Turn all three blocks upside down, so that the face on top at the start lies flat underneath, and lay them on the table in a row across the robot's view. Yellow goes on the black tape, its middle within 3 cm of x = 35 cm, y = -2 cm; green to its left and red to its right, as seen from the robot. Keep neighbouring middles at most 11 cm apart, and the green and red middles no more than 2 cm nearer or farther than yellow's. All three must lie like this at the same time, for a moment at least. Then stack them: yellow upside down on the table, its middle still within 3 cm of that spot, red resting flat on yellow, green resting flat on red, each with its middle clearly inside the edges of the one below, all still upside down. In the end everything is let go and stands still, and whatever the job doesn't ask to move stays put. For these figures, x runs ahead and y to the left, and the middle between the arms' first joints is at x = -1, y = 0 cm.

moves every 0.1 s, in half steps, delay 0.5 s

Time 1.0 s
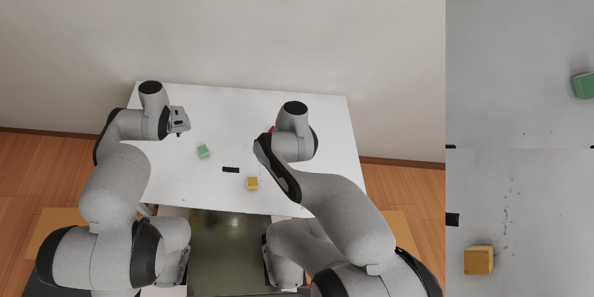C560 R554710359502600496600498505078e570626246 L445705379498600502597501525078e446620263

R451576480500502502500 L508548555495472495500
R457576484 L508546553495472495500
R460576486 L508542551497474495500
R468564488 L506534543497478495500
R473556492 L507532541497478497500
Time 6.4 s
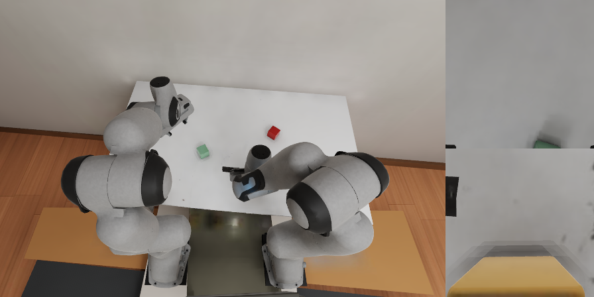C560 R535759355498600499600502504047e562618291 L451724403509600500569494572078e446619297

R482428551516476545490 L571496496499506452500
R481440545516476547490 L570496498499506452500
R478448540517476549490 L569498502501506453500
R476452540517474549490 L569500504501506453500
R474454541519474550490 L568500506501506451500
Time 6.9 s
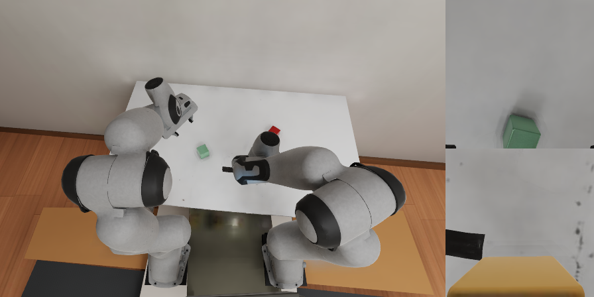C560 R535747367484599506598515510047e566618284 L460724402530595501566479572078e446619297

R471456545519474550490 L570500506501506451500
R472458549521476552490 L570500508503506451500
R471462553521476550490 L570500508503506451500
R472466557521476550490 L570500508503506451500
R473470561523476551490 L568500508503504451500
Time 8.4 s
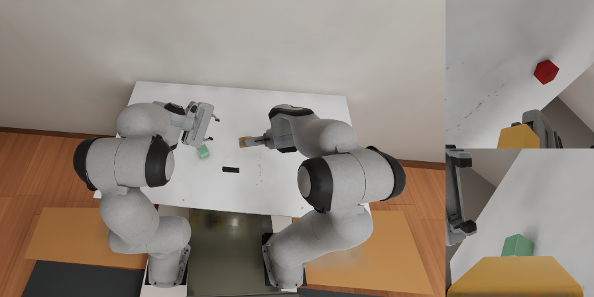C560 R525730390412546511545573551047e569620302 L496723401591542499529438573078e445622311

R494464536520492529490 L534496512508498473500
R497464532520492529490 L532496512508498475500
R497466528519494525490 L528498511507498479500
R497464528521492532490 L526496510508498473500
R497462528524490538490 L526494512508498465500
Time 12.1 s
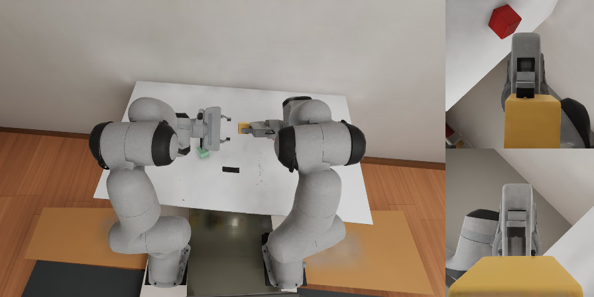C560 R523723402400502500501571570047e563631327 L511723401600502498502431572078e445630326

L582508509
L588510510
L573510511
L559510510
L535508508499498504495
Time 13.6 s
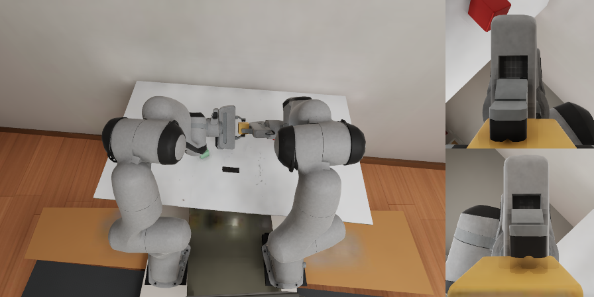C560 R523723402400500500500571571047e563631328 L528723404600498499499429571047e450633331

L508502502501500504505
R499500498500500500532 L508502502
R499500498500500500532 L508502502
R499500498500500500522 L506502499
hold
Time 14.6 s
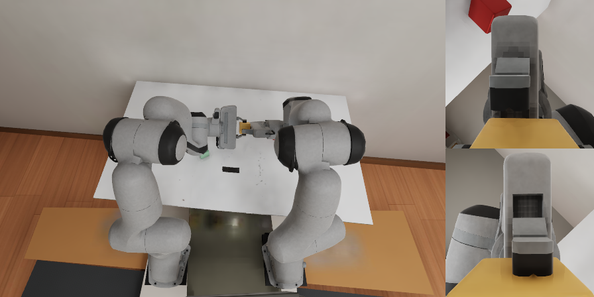C560 R523723402400500500500571571077e563631328 L529723404600499499500429570047e450633331

R560500500
R568500500
R583504497500498484500 L489500495493496511500
R587508496497496469500 L479502493489492520500
R582506501498496456500 L473502485484486533500
R576500508498498448500 L469496474480482542500
R567490512495498443500 L468492462478480548500
R561484512493498443500 L468488453478480550500
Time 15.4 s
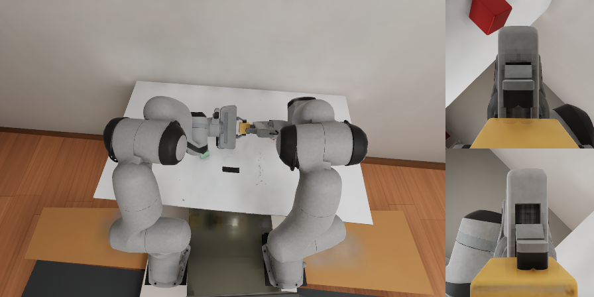C560 R530723403400500503502571571077e565631327 L529724405600500500500429570047e451632329

R553484512493500441500 L467490447478480550500
R548486513493500441500 L466496443478480550500
R547490517495502441500 L467502441476482550500
R547490519495502443500 L469508439475484552500
R548492522495502443500 L469510439477484552500
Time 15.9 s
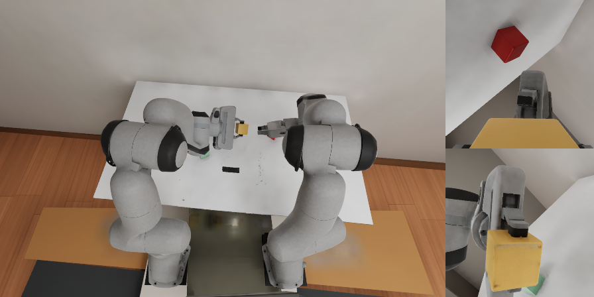C560 R545727404404526502520568571077e567628323 L525727405596525509508437578047e452628322

R550492524495504443500 L471512442477484552500
R551492528495504441500 L471514440477482552500
R548492532497504442500 L471514440479482553500
R547492536497506442500 L469516439479482553500
R544492539499506444500 L470518437482482551500
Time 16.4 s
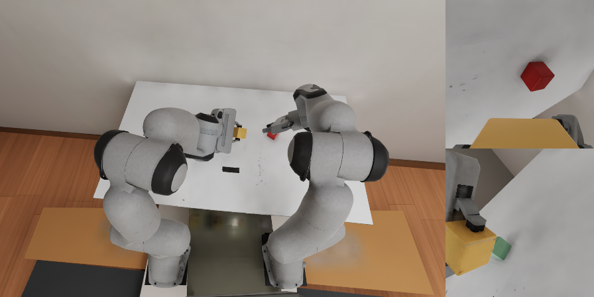C560 R553727406417556501541559569077e568624315 L521729398582554516514453587047e454622309

R544494541499506444500 L468520435482480551500
R541496543499506442500 L468524435482480551500
R540500546499506442500 L467528433484480552500
R538506550501506443500 L467532433484478552500
R533514551501506443500 L468536437486478552500
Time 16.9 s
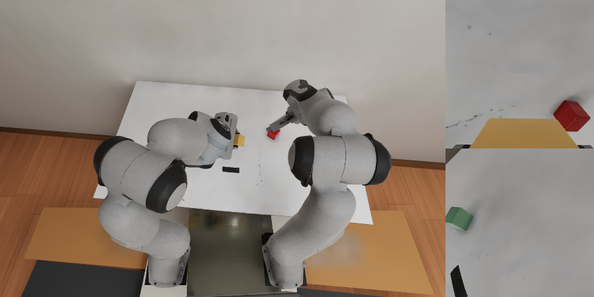C560 R561729410440580500559544568077e567623313 L519733390559579514516471594047e455620301

R531522552501506443500 L466540443486478550500
R524518547502506455500 L466528459489484537500
R519520541503506460500 L468530472490486535500
R520518538503506462500 L470532481490488533500
R521514534505506462500 L475536486490488533500
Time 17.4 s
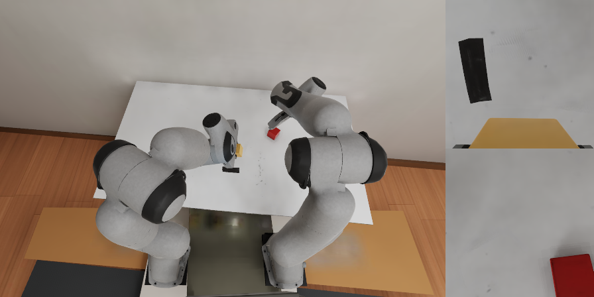C560 R566731415468595499570525567077e565624313 L517739379529595508510488599047e456620298

R517508533506504466500e483510519 L483534492490490526500
R511506531506504475500 L490532500494494517500
R510506529506504483500 L492530506495498511500
R510506529507504487500 L490528506498498508500
R512508527507504489500 L490526508499498506500
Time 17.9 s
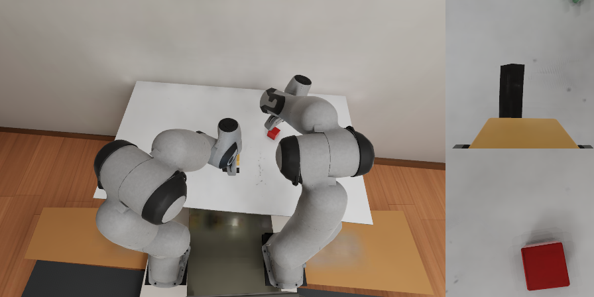C560 R568737418490599497575510566077e561626317 L513744372508600503503497600047e456620298

R512510527509504490500 L490526508
R510506527508504492500 L492520508
R508502527508504492500 L492516508
R506498526508504494500 L492512508
R506494526508504494500 L491508510
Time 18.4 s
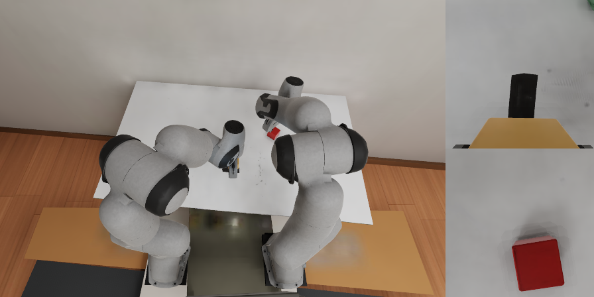C560 R568740418497600496575505566077e559627319 L513748371502600499501501600047e457621302

R506492526508504494500 L491506510503500505500
R506490526508504494500 L491506510503500505500
R504490526508504494500 L491506510
R504490526508504494500 L490506508
R504490526508504494500 L490508508
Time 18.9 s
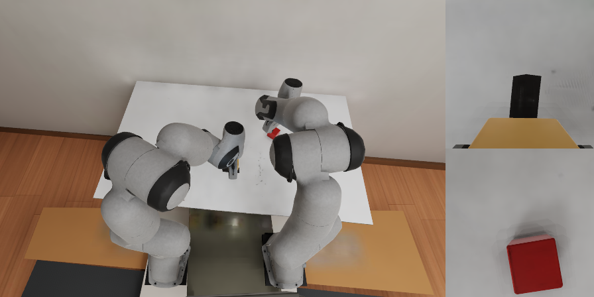C560 R569742418498600496575504566077e558628320 L513750371502600498500502600047e458621304

R504490526508504494500 L492506506
R504490526508504494500 L495506505
R505492522506502493500 L497504503
R505496515503502495500 L497504503
R504500509 L497504503
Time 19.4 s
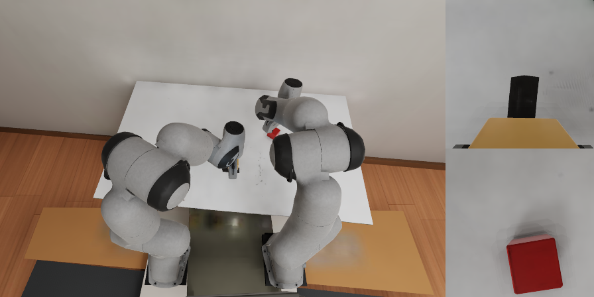C560 R569742418498600496575504566077e558628320 L513750371502600499500501600047e457621305

R505502505 L497504503
R505502503 L497504503
R505500503 L497504503
R503500503 L500504502
hold
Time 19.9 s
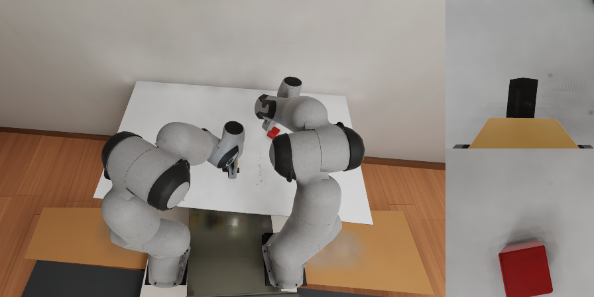C560 R569741421499600499576501564077e558628321 L512750371502600499500501600047e457622305

hold
hold
hold
hold
hold
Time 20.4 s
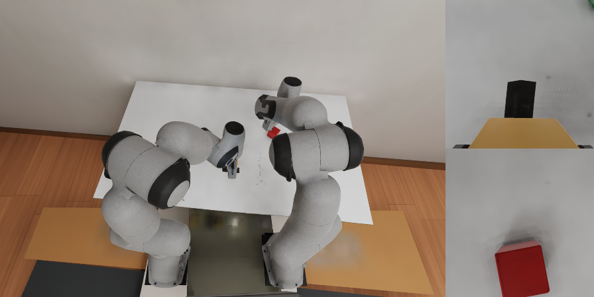C560 R570741421500600499577501564077e558628321 L512751372500600500500500600047e457622306

L498518501502500500490
L496540501
R501530502500490500500 L494550501
R501560504500482500500 L492556500
R501572504500478500500 L490548500
R501590504500474502500 L489538502
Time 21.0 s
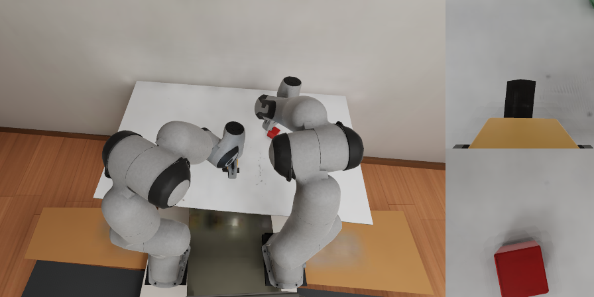C560 R570741421500600499577500564077e558628322 L512751372500600500501500600047e457622307

R499596506499472504500 L491526502
R497580505501476506500 L495516503
R498570508501484506500 L497512503
R498560510503490507500 L497510503
R496544509503494507500 L498508501
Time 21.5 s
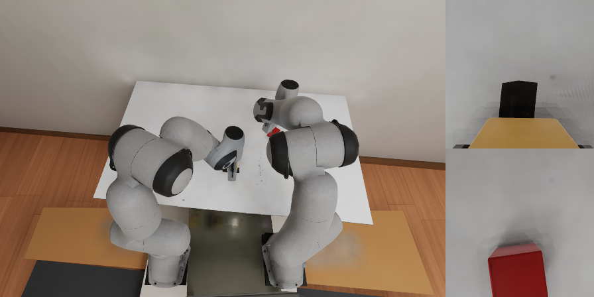C560 R570749422503600499571498570077e556631326 L512760372500600500501500600047e458625313

R496532509503496507500 L498508501
R496516507502498509460 L500506502500500500533
R494504507502498509460 L500504502500500502533
R497498505502498509460 L500504500500500502526
R497496503503498507460 L500504500
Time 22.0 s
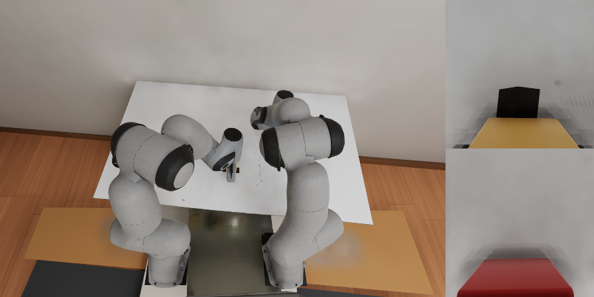C560 R570763422504600498564499577077e554637333 L511762372501600500500500600047e458626316

R495496503503498507460 L498504500
R495496503503498507460 L498504500
R495496503503498507490
R495498503503498507490
R495496503503498507490
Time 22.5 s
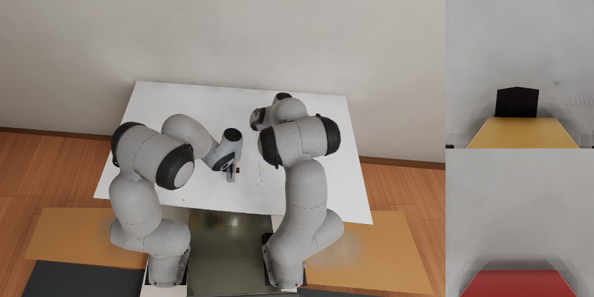C560 R570766423504600498564499577047e553639336 L511762372501600500500500600079e458626317

R494464501503498507490 L500470502
R493432496502498509490 L501438504500502498500
R484398488500498516490 L503400513502504490500
R477372474498498524490 L502368519506508485500
R468372462498498536490 L497366522512514476500
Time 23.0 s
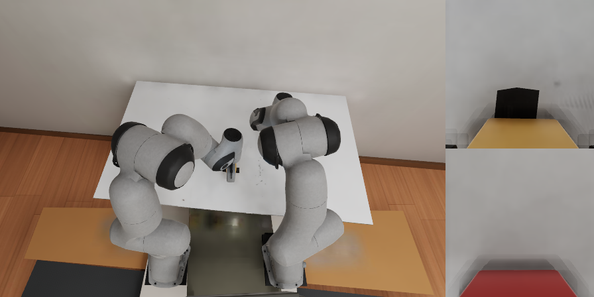C560 R570766423503600499564499577047e553638335 L511763372500600500500500600077e458626316

R463384454498498545490 L490378524516516469500
R463410448498500553490 L489404520517520463500
R466432445497500555490 L486430515518520459500
R465448447497500555490 L488450516520520458500
R464456452497500555490 L488462518522520458500
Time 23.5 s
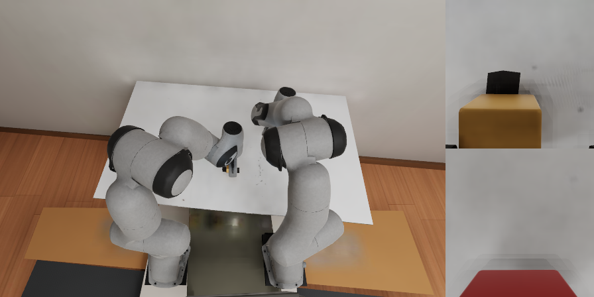C560 R568754424497600499565503576047e556635331 L515750377508600502502497600077e458623309

R461458456499498555490 L492466519524520458500
R461458458501498556490 L500464518524520458500
R461458458501500556490 L507460522525520456500
R461456458501500558490 L512458526523522454500
R461454458503500558490 L518458529522522452500
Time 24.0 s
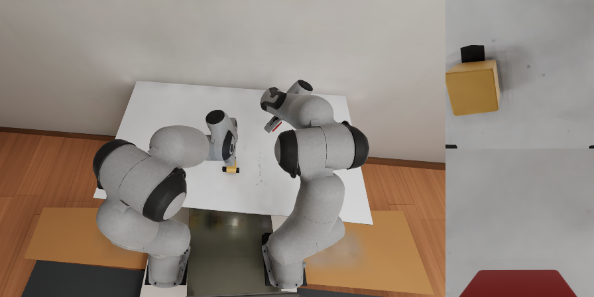C560 R563742419468595498562523575047e562628323 L516736384536593510510486598077e456620298

R460454460503502556490 L519460531524522452500
R460452462503502556490 L522464536524520450500
R458452461503502556490 L524470538524518450500
R458452461505502557490 L525476543524518450500
R461454464505502557490 L524480545525518448500
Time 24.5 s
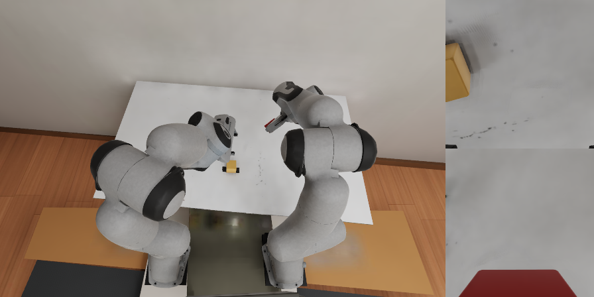C560 R558739415441580496553543573047e566628322 L516732388560579514516471594077e455620299

R463456467505504557490 L528482546525518448500
R464458469505504557490 L530482546527516447500
R465460473505504557490 L535482545527514447500
R469464476506504553490 L537482542526512449500
R475472484507504541490e519506508 L529484535522508460500
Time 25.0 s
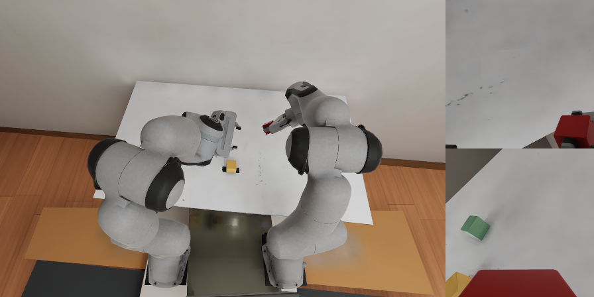C560 R553734409419558496538559571047e569628322 L521726393581557512518456588077e453621304

R478472487506504536490e517504506 L528484531520504466500
R480470489506504534490 L525482526520502468500
R482466490506504534490 L524478522520502468500
R482468490507504532490 L522478522518502467500
R482470490505506538490 L520478521521502464500
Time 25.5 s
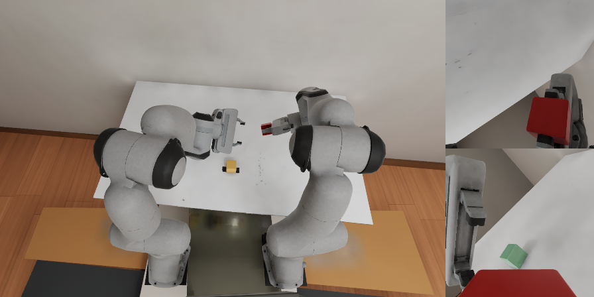C560 R548729405406533497521568570047e572629324 L526726398595531505514443581077e452624315

R482470490506506543490 L520480521522504458500
R486472490507506541490 L516482520522502460500
R491480494507506530490 L510484521518498469500
R494482499508506520490 L505484522513494478500
R494482501507504514490 L503478521512492484500
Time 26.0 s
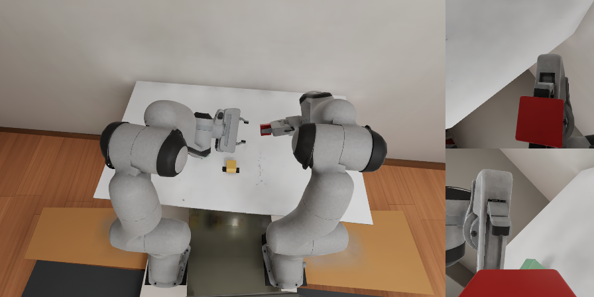C560 R546726403402518497511572569047e574630326 L530725399599517500511437577077e452628323

R494478501507504512490 L504472517511490486500
R494478501508504510490 L502470517511490488500
R496478501508504510490 L501472515511490488500
R496478501508504510490 L501474513511490488500
R496478501508504510490 L501474513511490488500
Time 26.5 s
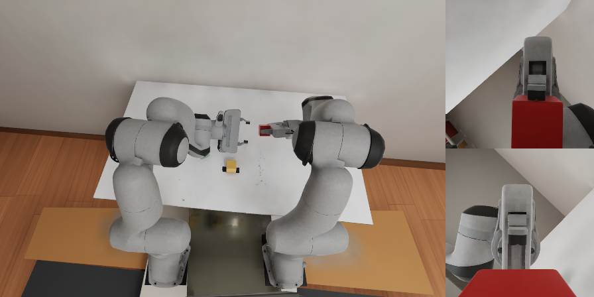C560 R545725402400505498502573568047e575632329 L532726400600505495507433574077e452632329

R496478501508504510490 L501474513511490488500
R496478501508504510490 L501474513511490488500
R496482501506504508490 L501474513511490488500
R498486500505504505490 L500478510511492490500
R499492498 L499484506508496494500
R499494496 L500490500
R499494496 L500492500
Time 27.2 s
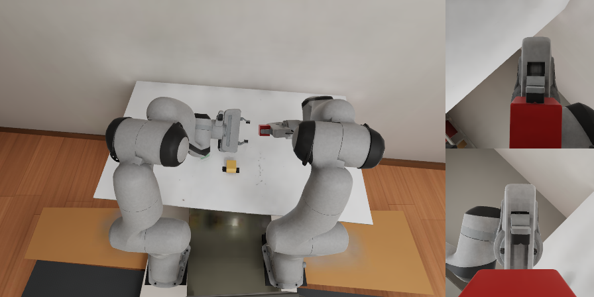C560 R544724402400503498501572569047e575632329 L532726401600504496505433574077e452632330

R499494494 L500494498
R499494494 L500494498
R499494494 L500494498
R499494494 L500494498
R499494494 L500494498
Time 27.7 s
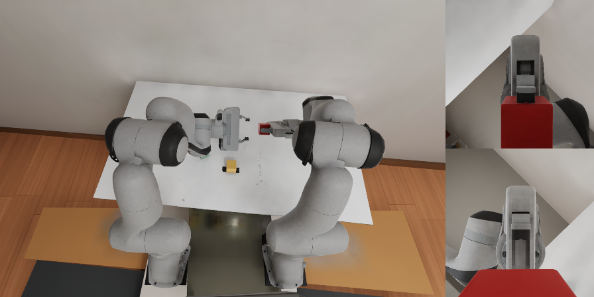C560 R544723403400501499501571570047e575632329 L532724402600500499501430571077e451632330

R499494496 L500494498
R499494496 L500496498
R499494496 L500496498
R500494498
R500494498
R500494498500500500505 L523498499
R500494498 L545500500
R500494498 L567502501
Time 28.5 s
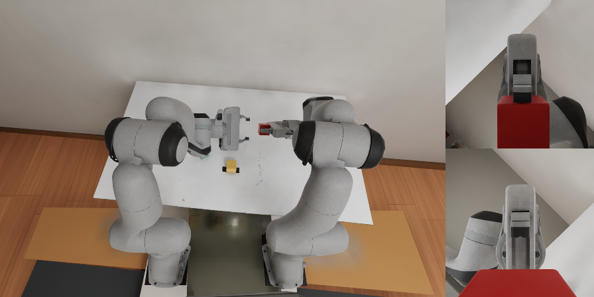C560 R544723402400501500500571571047e575632329 L533723402600499499500429571077e451632330

R500494498 L581508505
R500494498 L589514507
R500494498 L592518511
R500496498 L577522512
L562522515
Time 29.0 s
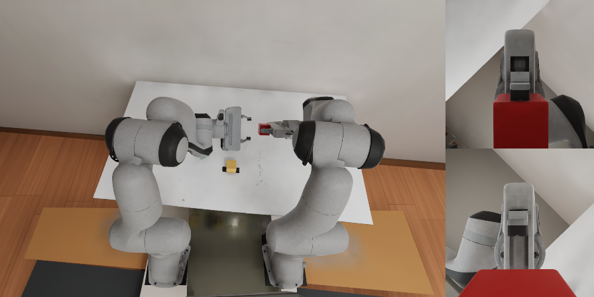C560 R544723402400500500500571571047e575632329 L536722402600498499499429571077e452633330

L538522515499500504495
L523520516499498504495
L513518513499498504490
L512516511499498504490
L512514509499500504490
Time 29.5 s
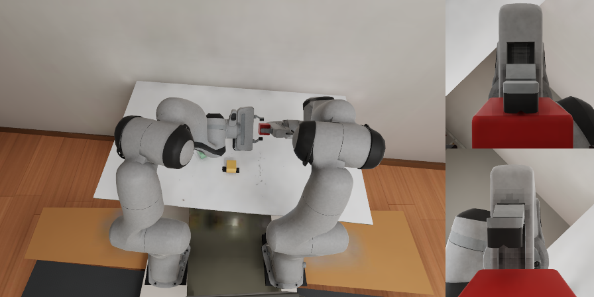C560 R544722402400500500500571571047e575632328 L550721401600498499499429571077e456634331

L512514509499500504490
L512514509499500504490
L510514509499500504490
L510514509499500504490
L510514509499500504495
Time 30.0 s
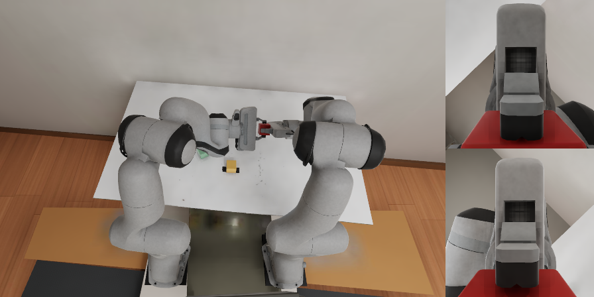C560 R544722402400500500500571571047e575632328 L551722402600498499499429571055e457635332

L510514509499500504495
L510514509499500504495
L508514508499500504505
R494500499500498500532 L506512508
R492500498500498500532 L504512507
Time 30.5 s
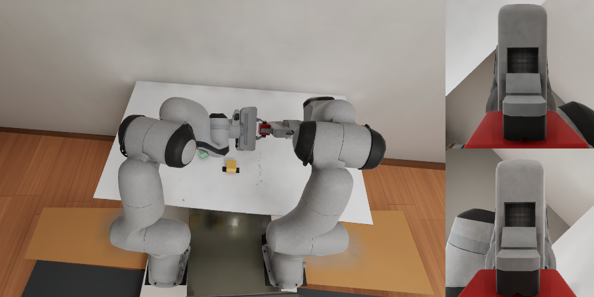C560 R544722402400500500500571571047e575632328 L551722402600498499499429571048e457635332

R492500498500498500522 L503508505
R494498499 L501504502
R494498499
R494498499
R494498499
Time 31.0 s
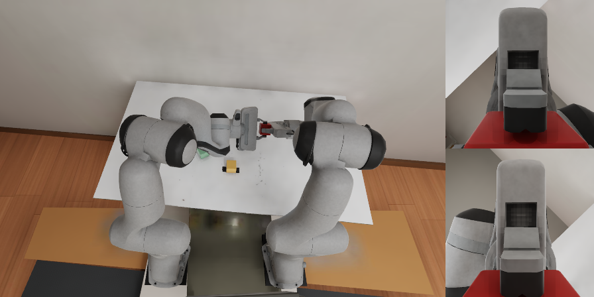C560 R545722402400500501501571571077e575632328 L552723403600500500500429571048e457636333

R494498499
R525498498
R554498498
R564498499
R588500500 L490500498496496509500
R600502503 L479502495492492519500
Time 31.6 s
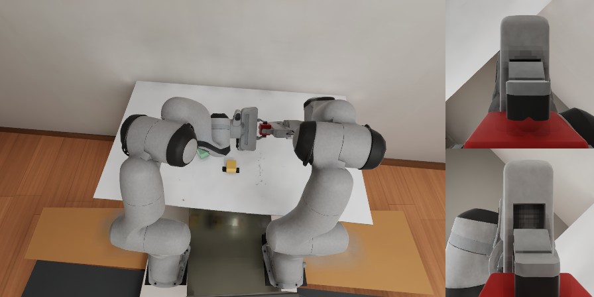C560 R545722402400500501501571571077e575632328 L552724403600500500500430571047e458636334

R601504505 L470502489486486532500
R598508504 L461500483482482543500
R581508505500494502500 L453502474478478550500
R567514505498494501500 L449498463477476552500
R541518508498494500500 L454496452477478552500
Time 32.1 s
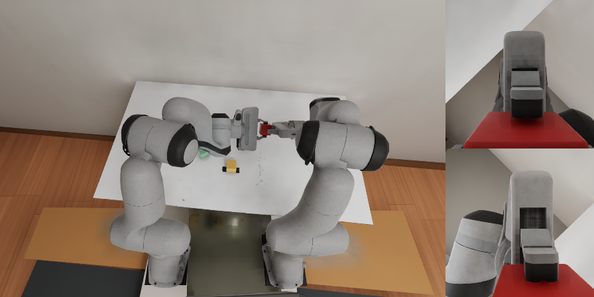C560 R553721401400501502502571571077e578632328 L553725403600502500501430571047e458635332

R525522508498492500500 L457498447479480553500
R517522508498492500500 L458502443480482551500
R515520508498492500500 L458506443480484551500
R515520508498492500500 L458510443480484551500
R515520506498492500500 L460512443479482553500
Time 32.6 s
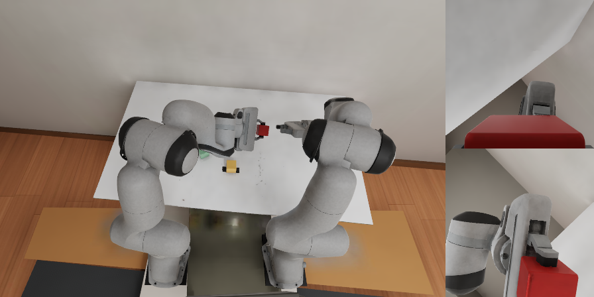C560 R566720401400500504503570571078e582633328 L549727403595530511509441580047e460630324

R513520505498494500500 L460512443479482553500
R515520506498494500500 L460514441480480551500
R515520506498494500500 L458516441482480551500
R515520506498494500500 L457518439482480551500
R515520506498494500500 L455522436482480551500
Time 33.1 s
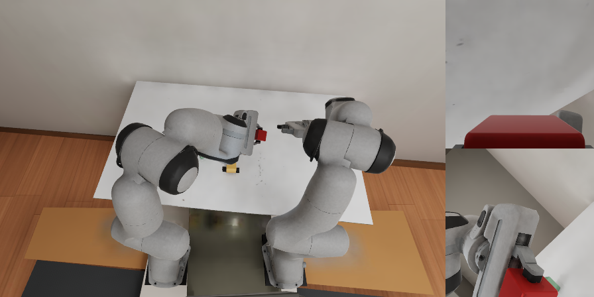C560 R566720401400500503502570571078e582633329 L545730396578560516516457589047e462625314

R515520506498494500500 L454524434482478549500
R513518507 L450528433484478550500
R511514507 L450532433484478552500
R507508504 L452536433482478551500
R506502501 L455538440482478549500
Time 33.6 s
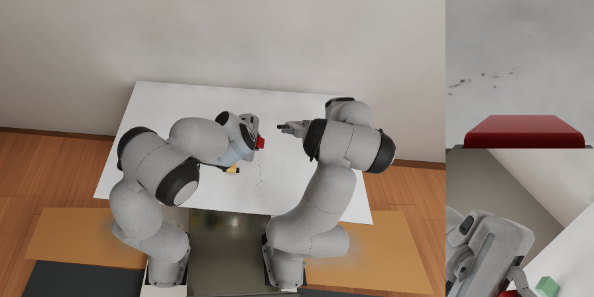C560 R566720401400501502502570571078e582633329 L542734387553584513516475595047e463624308

R504496499 L461526458487484536500
R504496499 L466526469490486533500
R502496499 L472528481491488531500
R502496499 L477530486491488531500
R502496499 L483530494492492527500
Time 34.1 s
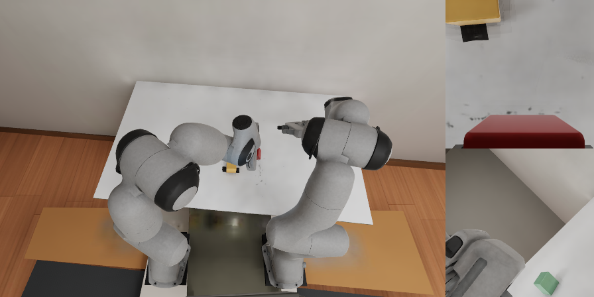C560 R567723402400501500500571570078e582636332 L538741376523597507509491599047e463623306

R502498499 L488530499496494518500
R503498497 L489530504497496512500
R501498496 L487528503500498508500
L485526503500500508500
L487524503503500507500
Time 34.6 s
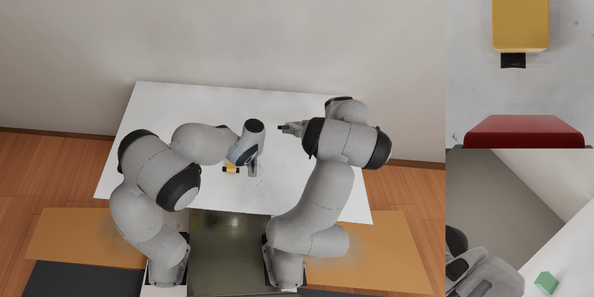C560 R568723402400501500500571570078e583636332 L535745371506600501502499600047e464624307

L489520504503500505500
L491514502
L491510502
L491506502
L491506504
